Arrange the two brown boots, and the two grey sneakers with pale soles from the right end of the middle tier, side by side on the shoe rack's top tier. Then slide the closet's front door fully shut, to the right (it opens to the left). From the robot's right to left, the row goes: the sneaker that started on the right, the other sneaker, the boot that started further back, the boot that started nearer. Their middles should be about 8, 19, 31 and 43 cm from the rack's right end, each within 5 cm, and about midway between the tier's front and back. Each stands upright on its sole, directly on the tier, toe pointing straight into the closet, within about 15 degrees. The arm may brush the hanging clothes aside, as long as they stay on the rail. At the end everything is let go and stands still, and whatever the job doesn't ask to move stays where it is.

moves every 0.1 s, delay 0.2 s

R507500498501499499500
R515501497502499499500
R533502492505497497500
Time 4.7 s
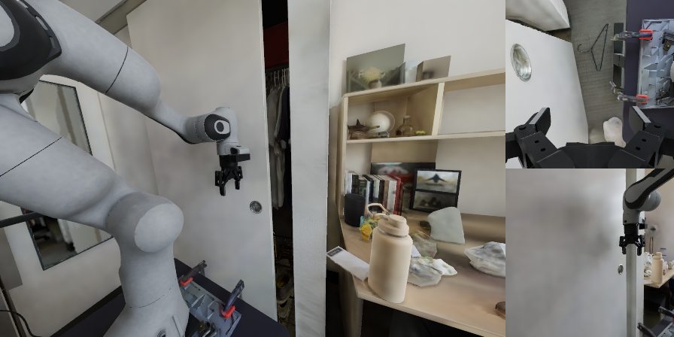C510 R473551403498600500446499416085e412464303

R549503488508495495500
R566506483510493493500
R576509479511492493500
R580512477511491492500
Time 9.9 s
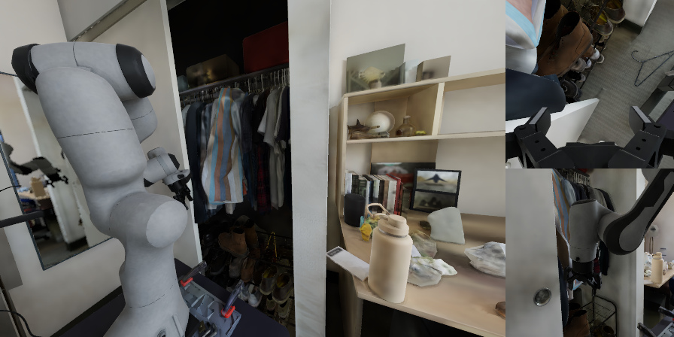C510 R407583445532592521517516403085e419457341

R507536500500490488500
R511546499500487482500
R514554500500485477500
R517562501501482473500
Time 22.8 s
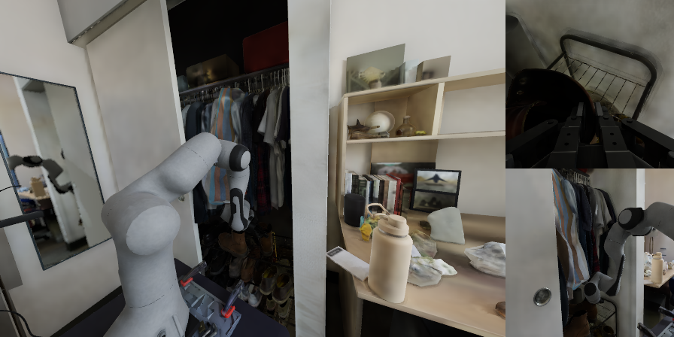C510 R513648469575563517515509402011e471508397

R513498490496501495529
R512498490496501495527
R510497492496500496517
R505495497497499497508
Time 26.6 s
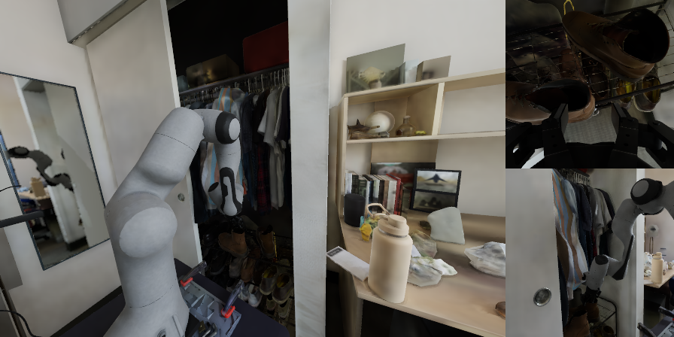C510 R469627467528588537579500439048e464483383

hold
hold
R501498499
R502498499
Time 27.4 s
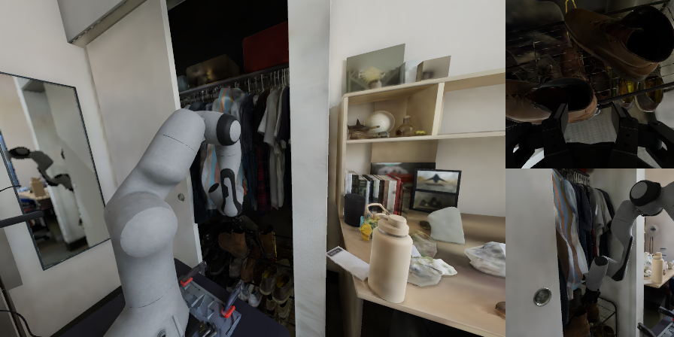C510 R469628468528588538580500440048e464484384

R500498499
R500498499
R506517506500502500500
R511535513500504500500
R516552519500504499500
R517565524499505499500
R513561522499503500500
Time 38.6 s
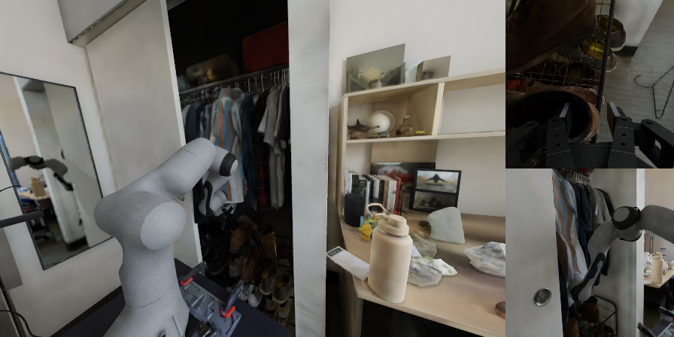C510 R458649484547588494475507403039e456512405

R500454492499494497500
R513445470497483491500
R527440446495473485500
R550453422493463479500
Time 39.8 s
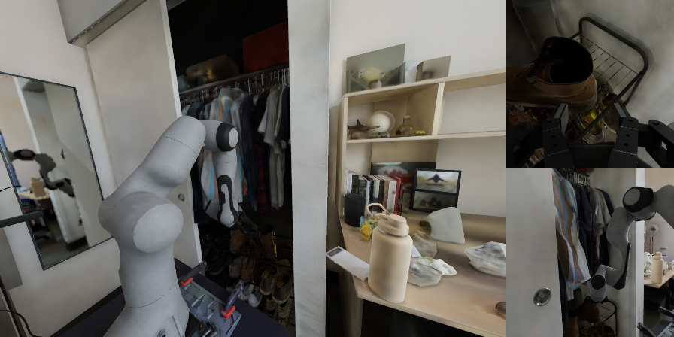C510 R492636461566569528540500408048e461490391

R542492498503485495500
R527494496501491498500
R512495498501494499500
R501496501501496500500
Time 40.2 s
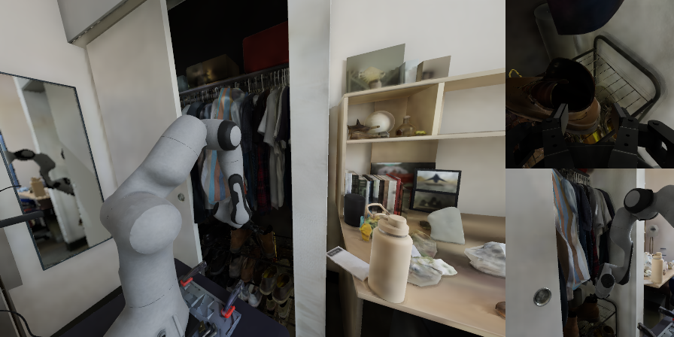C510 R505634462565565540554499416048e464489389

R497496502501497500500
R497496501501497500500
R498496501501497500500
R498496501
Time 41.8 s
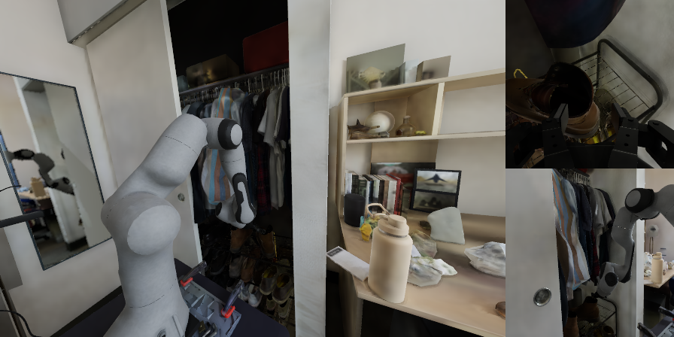C510 R505633462563565543557500418048e465489387

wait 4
R518517512
R535535523
R545548530
R547560534
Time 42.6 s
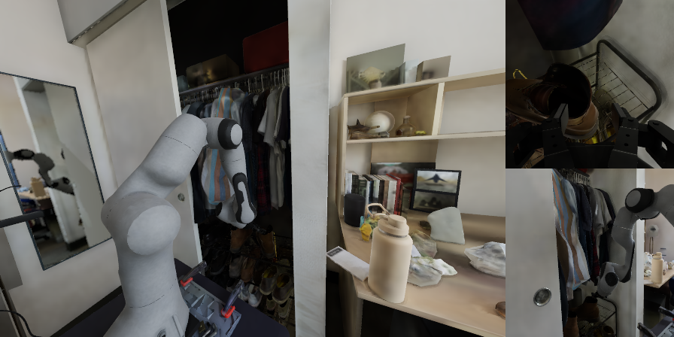C510 R509634464564563544557500418048e468493389

R534558528
R520549522
R509536517
R503525515
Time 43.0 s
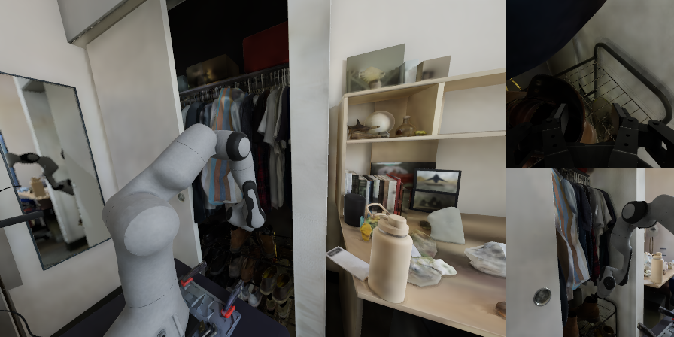C510 R519645468564564543555501416048e473502392

R500514511498497500500
R497507509498497500500
R497506507498498500500
R497506507
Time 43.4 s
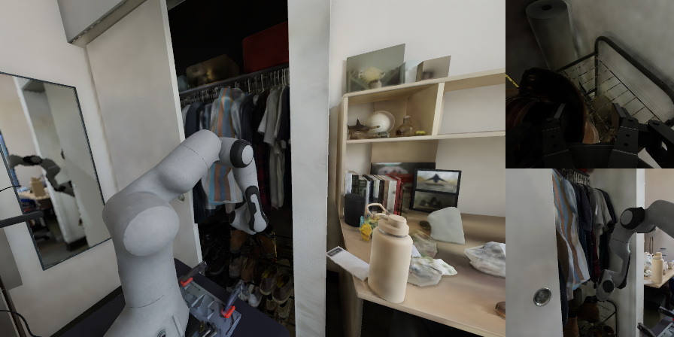C510 R520648470564564543555501417048e474506393

R497506507
R497506507
R497506507498498500460
R497506507498498500460
R498506506499498500460
R499506505499499500466
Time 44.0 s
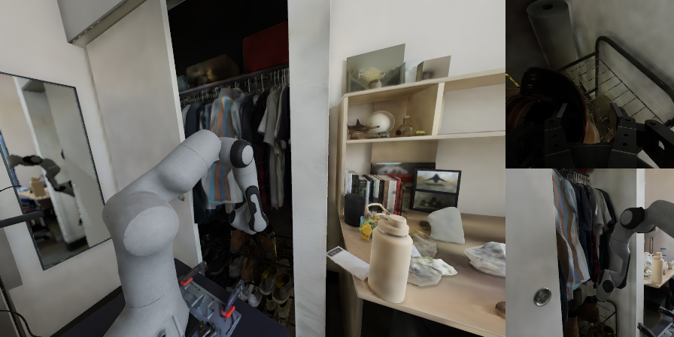C510 R520648470563564543556501417034e474506393

R499506503499500500476
R501506499499500500486
R503506498500502500488
R503506498501502501489
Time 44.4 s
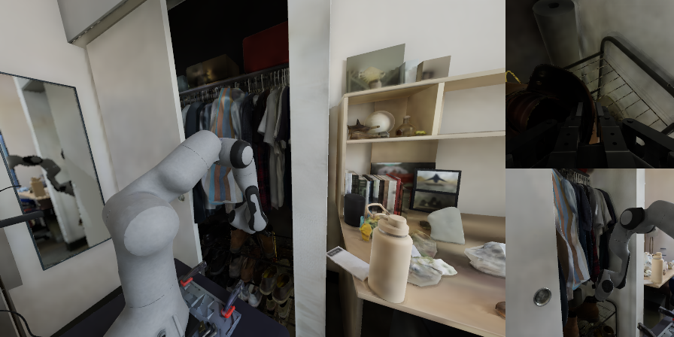C510 R518648472563564544558499419012e474506394

R503506498501502501489
R503506498
R503506498
R503506498
R503506498
R503506498
R503506498
R503506498
R503506498
R503506498
R503506498
R503506498
R503506498
R503506498
R503506498
R503506498
R503506498
R503506498
R503506498
R503506498
R499492499504503501490
R495479500507504501490
R479474502509511501490
R462469504510517500490
R443470505509524499490
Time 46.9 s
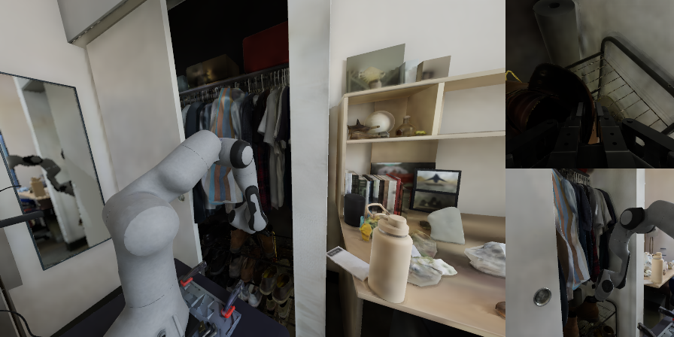C510 R518647472563564544557500418012e473506394

R431471506507528497490
R432471505505527496490
R440471503503526495490
R457475501502522495490
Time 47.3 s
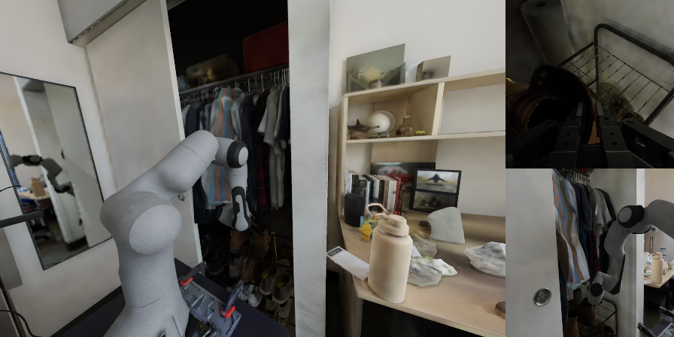C510 R495647475571565528532505405012e464506399

R473480499501519495490
R491489500501513496490
R502497501500508497490
R507501501499505497490
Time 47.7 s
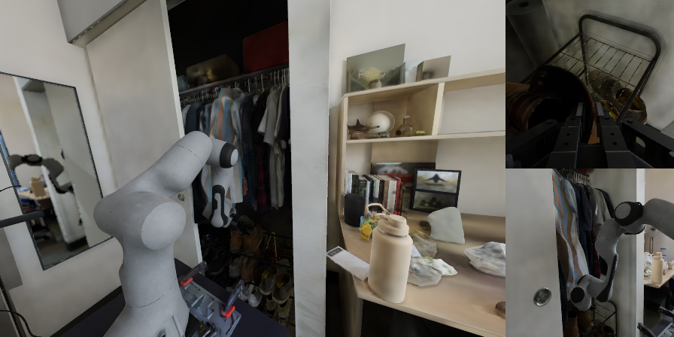C510 R483645474575565516517504402012e457506403

R509503501499504497490
R509497502500503496490
R509494504500503496490
R509495503501503497490
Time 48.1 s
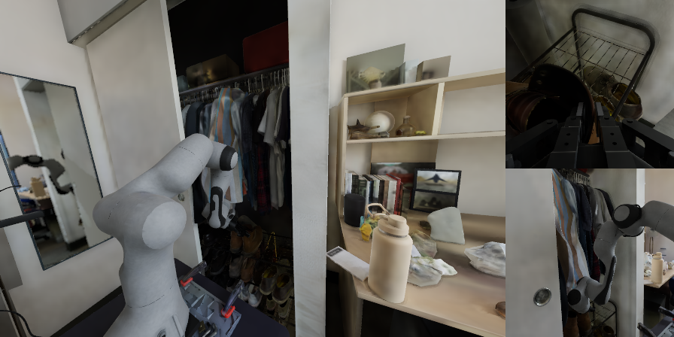C510 R483648474575565513516502401012e457508404

R509495503501503497490
R509495503501503497490
R509495502501503497490
R508495502501503497490
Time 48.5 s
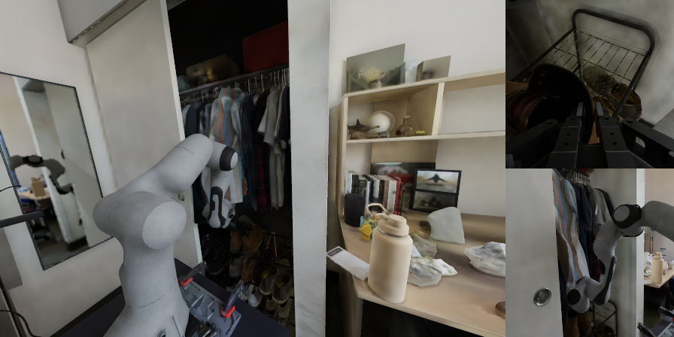C510 R483648474575565512515501401012e457509404

R506495501501502497490
R504494500
R502494499
R500494499
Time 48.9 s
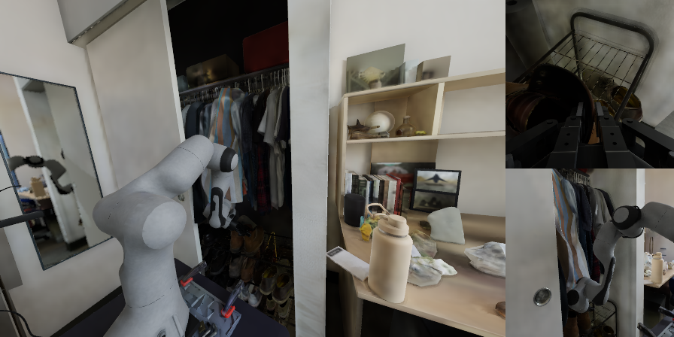C510 R485648475576564511513501401012e457510404

R499495499
R499495499
R498495499
R498495499
R498495499
R499495499
R498495499
R498495499
R498496499
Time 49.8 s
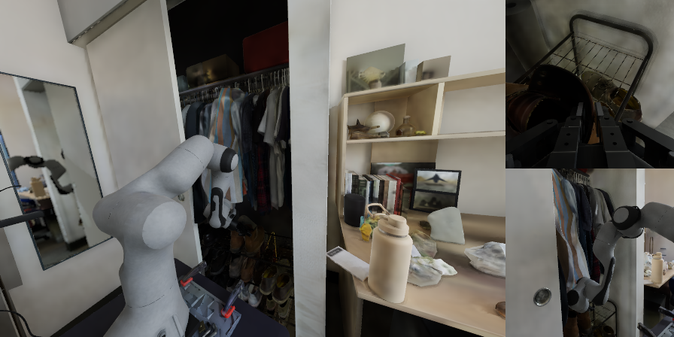C510 R485648475577563511513501401012e457510404

R499497498
R499499498
hold
hold
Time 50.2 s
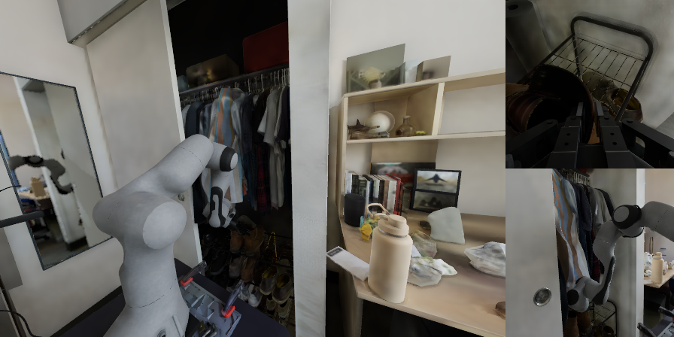C510 R485647475577563512513502401012e457509404

hold
hold
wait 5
R501501501500500500528
R501501501500500500528
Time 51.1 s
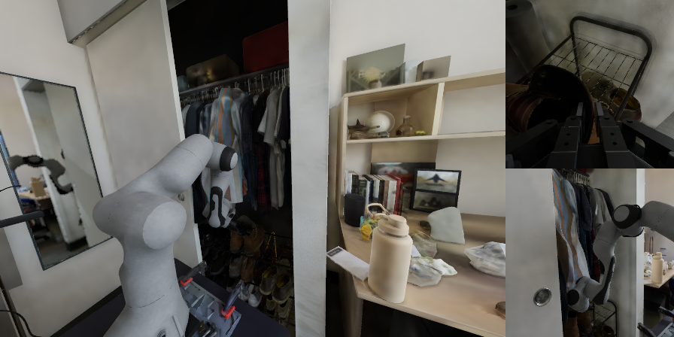C510 R485647474577563511513502401012e457508404

R501501501500500500527
R498506499499499501517
R497511496498499502508
R496513495497499502500
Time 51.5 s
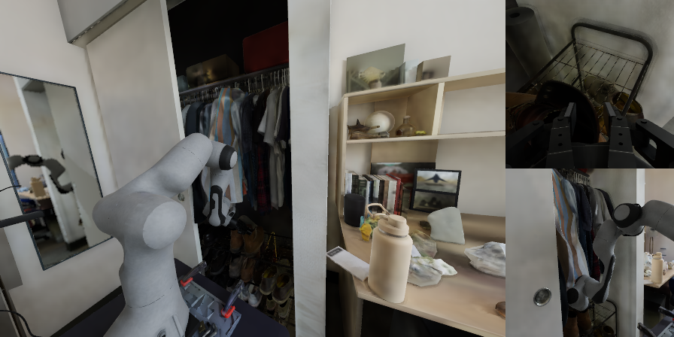C510 R486644476578561512512504401040e456507404

R497512496498499502500
R498511497
R499508499
R500505501
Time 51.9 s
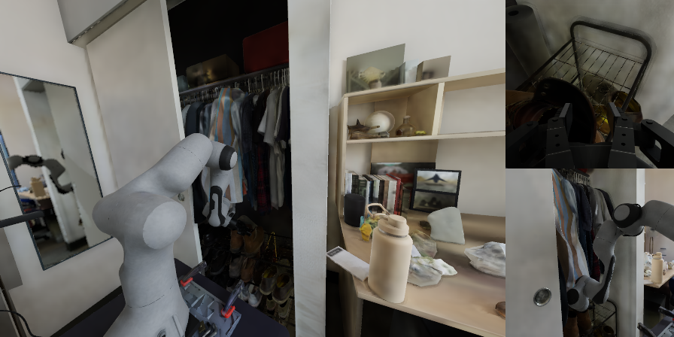C510 R485646474578562511513503401040e456508404

R501502503
R501500504
R501499504
R501499504
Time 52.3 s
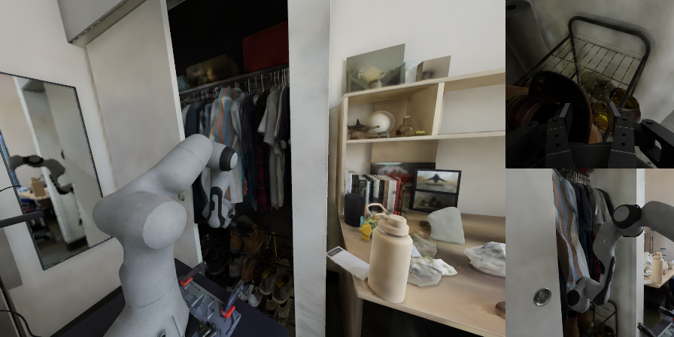C510 R485647474577563511513502401040e457509404

R490478498498498500500
R479456493496496501500
R479447474489488502500
R482443454481481504500
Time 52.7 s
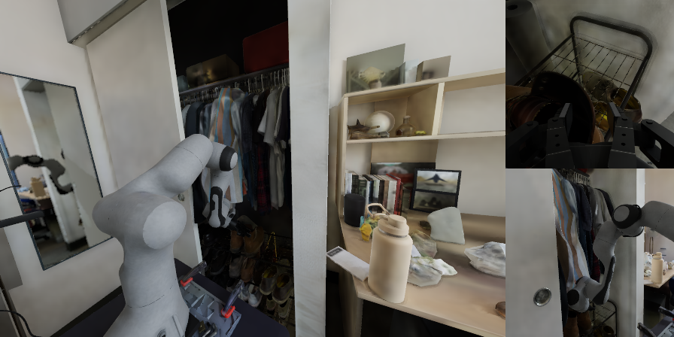C510 R484645475577563512515501401040e456505402

R503463423469468506500
R523484398459459508500
R533497391455456508500
R533502394455456507500
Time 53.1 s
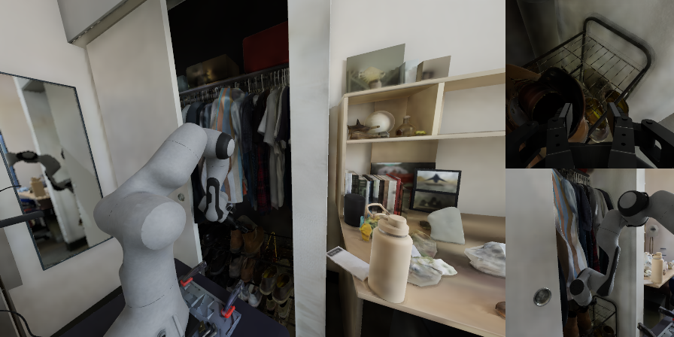C510 R481636465569570517543479412040e457493395

R525510416457458504500
R517517439458459501500
R513532464459459496500
R512546480459459494500
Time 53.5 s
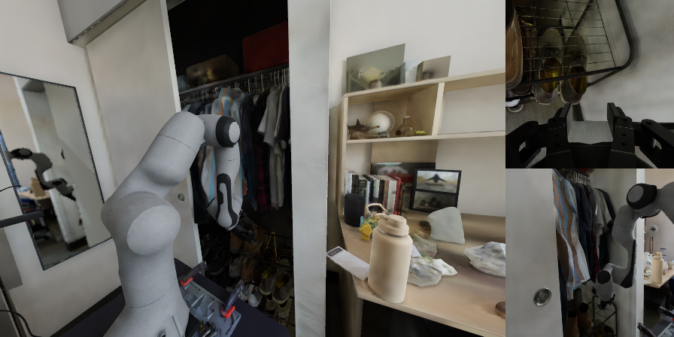C510 R493641438559581509575451455040e464487387

R512559487459459492500
R516567491459460491500
R520569491459460490500
R522568490459460491500
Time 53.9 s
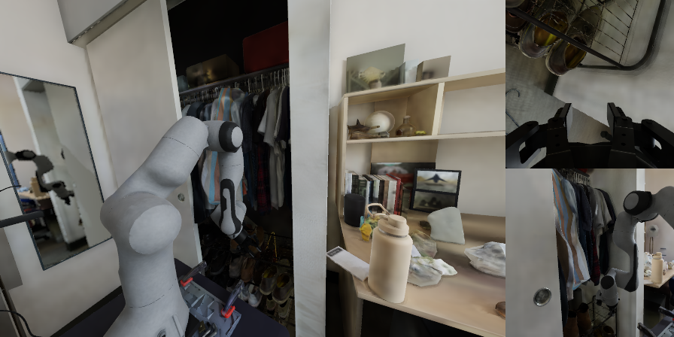C510 R497652431561580502579440512040e465495392

R525565492461460491500
R526562495463460492500
R527558503468460494500
R528556509472460496500
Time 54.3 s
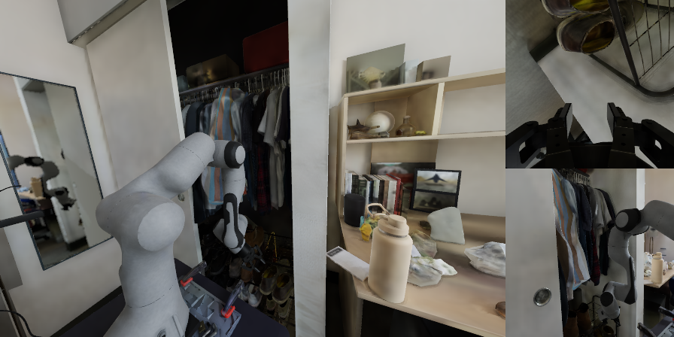C510 R503673427567574497555453569040e466514401

R528554514476461499500
R527554516478461502500
R526554517478462503500
R526555517478462503500
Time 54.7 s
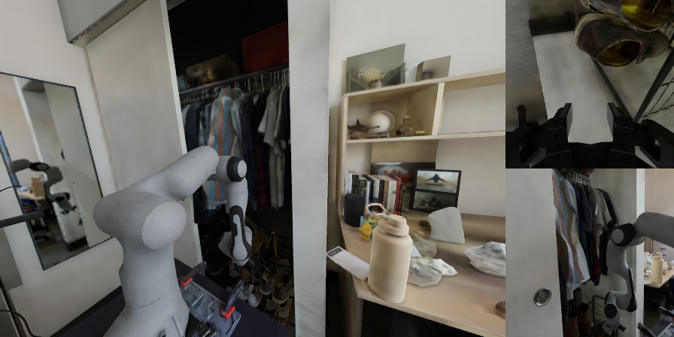C510 R511687429567574505521475594040e466529405

R518541514485473502500
R510528511492484501500
R508525510493486501500
R509527511491482501500
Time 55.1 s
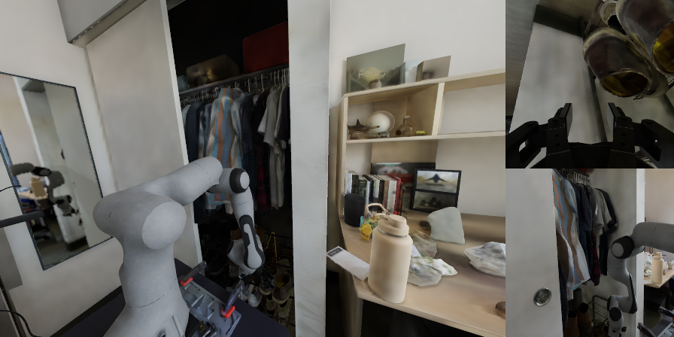C510 R517697431563577510496490599040e468539405

R511525510491483501500
R511522508492486501500
R507516506496492500500
R504511506498495500500
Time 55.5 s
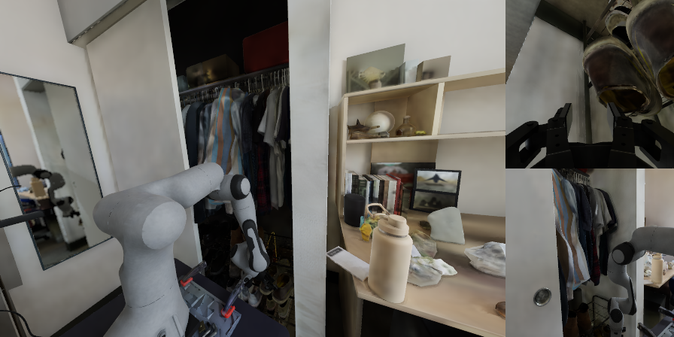C510 R519703433560579513481499598040e468545404

R501506505
R501504504
R501502503
R501501503
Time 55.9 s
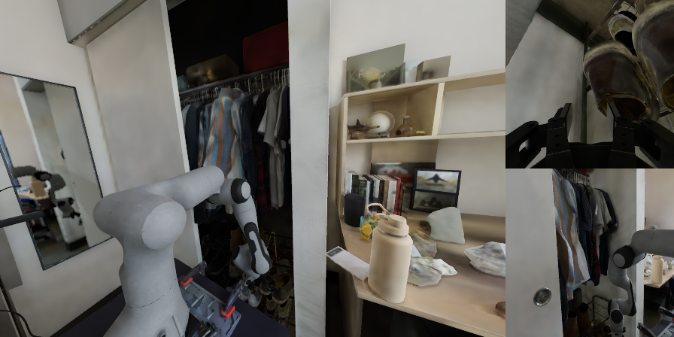C510 R520705434560579514476501597040e468549404

R501501502
hold
hold
hold
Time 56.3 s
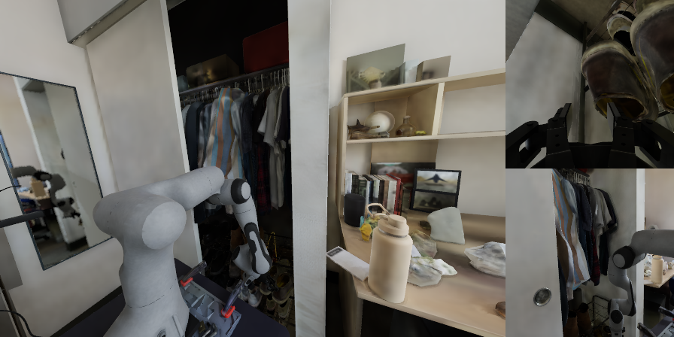C510 R520706435560579514476501597040e468549403

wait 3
R510508515502505493500
R519516531504509485500
R530531529503507487500
R534545520501503492500
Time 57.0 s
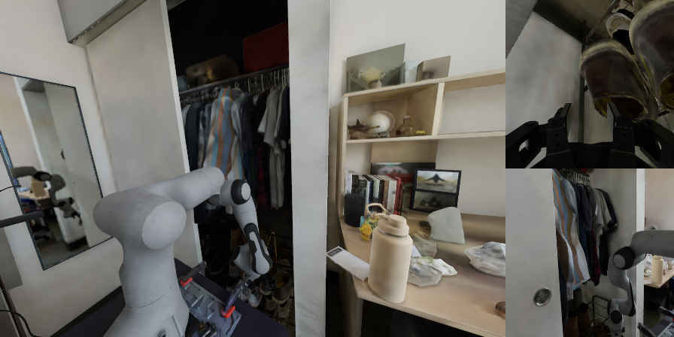C510 R523707439565575513481500598040e468555402

R525541507500501497500
R521531498
R514519497
R508510502e510514487
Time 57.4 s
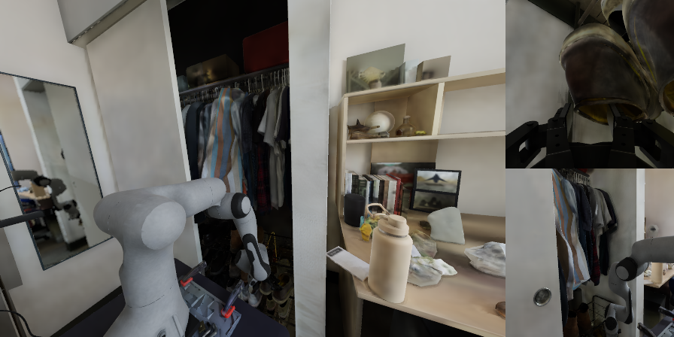C510 R530717441568572513481501598040e468566399

R504504505e508507492
R502502505
R501500503
hold
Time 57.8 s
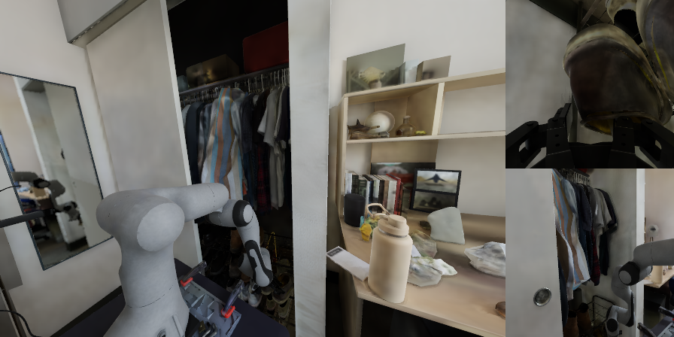C510 R531718441568572513481500598040e470569396

hold
hold
hold
hold
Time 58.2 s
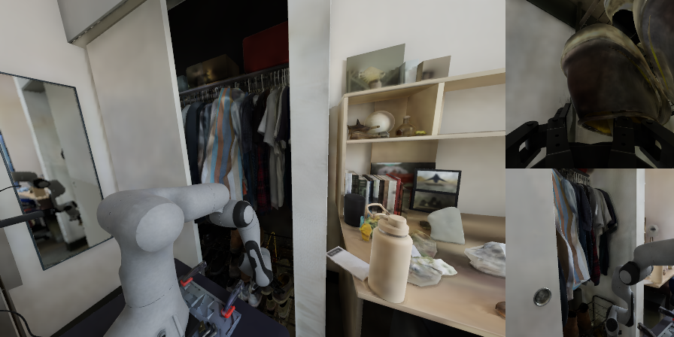C510 R531718442568573513482500598040e470570396

R501500500500500499461
R501500500500500500461
R501500500500500500465
R500500500500500500475
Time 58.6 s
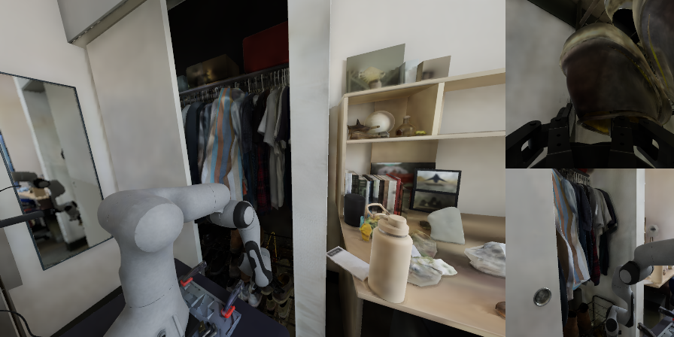C510 R531718442568572512482500598025e471570395

R500500500500500500485
R500500501500500500491
R500500501500500500492
R500500501500500500492
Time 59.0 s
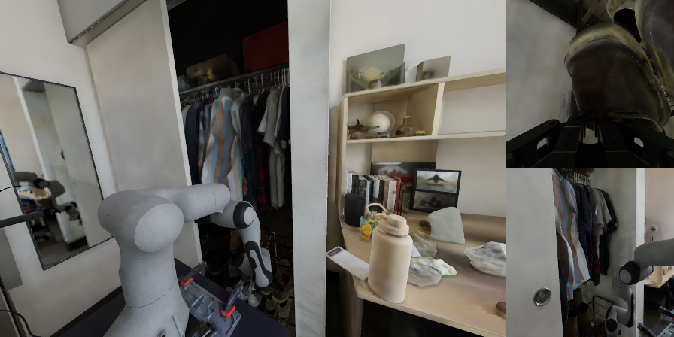C510 R531718441568572512482501598009e471569395

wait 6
R493491494501500499492
R486481487
R480478481503500497492
R476474476504501496492
R482475480504501496492
R490476486503501497492
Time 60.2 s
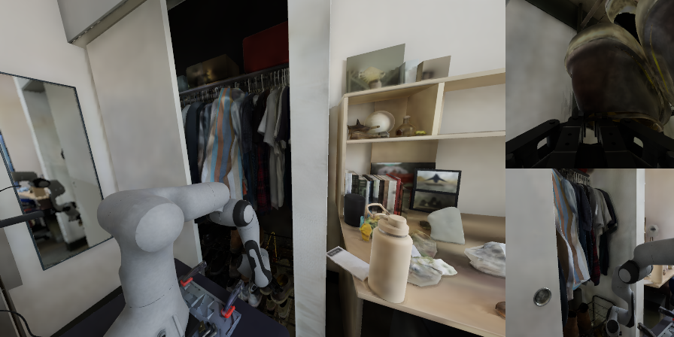C510 R527718439569571514481499598008e470568397

R497477492
R501478495e501475508
R503479496e501477507
R503480496
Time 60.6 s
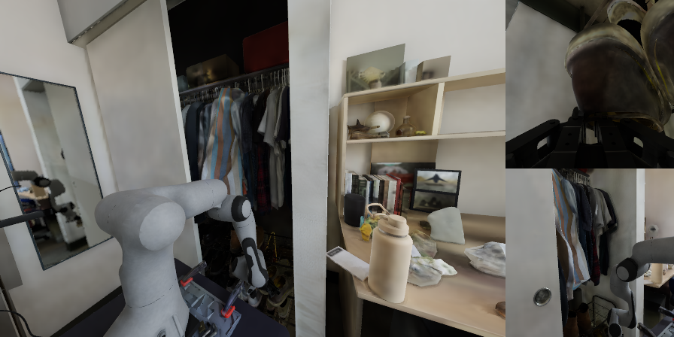C510 R524717436570570514482498598008e468565399

R502481496
R501483495
R498488493
R495495489
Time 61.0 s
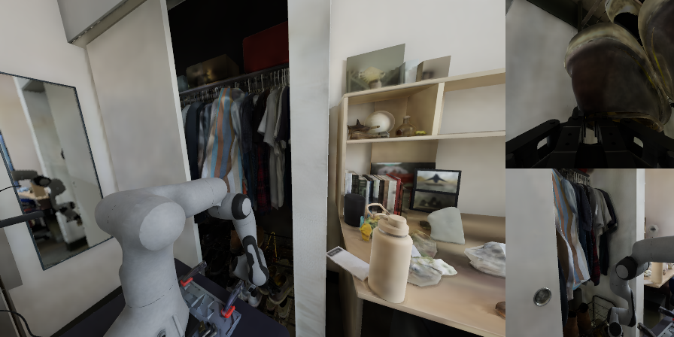C510 R526714438571569516481496598008e468562400

R493502487
R494506488
R496506492
R500505498
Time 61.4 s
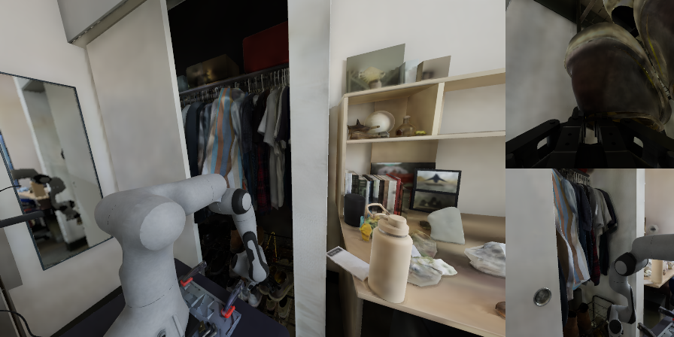C510 R525711436571569515482497598008e468558401

R502503502
R503502503
R503502503
R503502503
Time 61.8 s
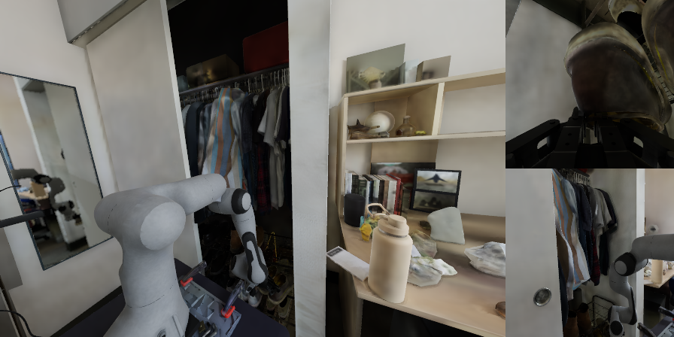C510 R524712435571569514482497598008e468558401

R502503503
R502503502
R501504501
R500504500
R500504499
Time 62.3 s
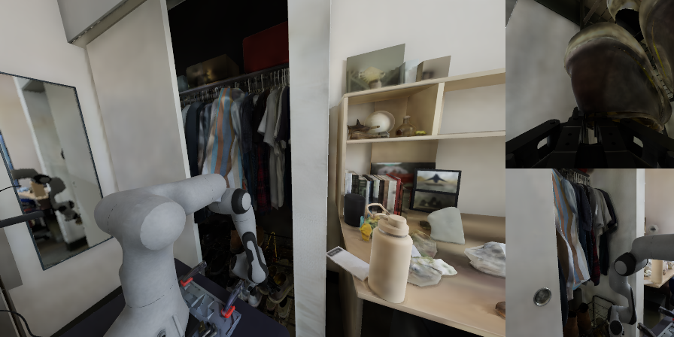C510 R525711436571569515482497598008e468559401

R499503499
hold
hold
hold
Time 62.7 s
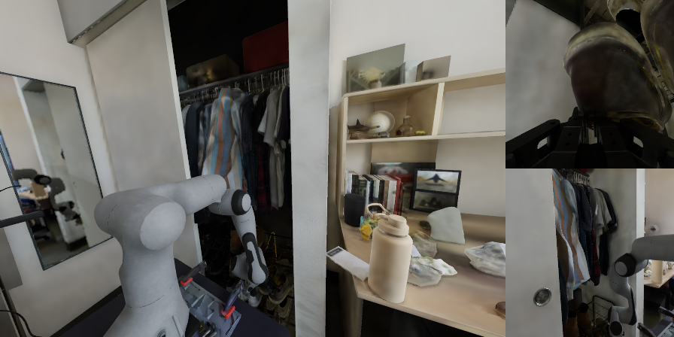C510 R525712435571569515482497598008e468559401

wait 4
R486482485494500507493
R473463470489499513493
R460441454483499518493
R451420443480499521493
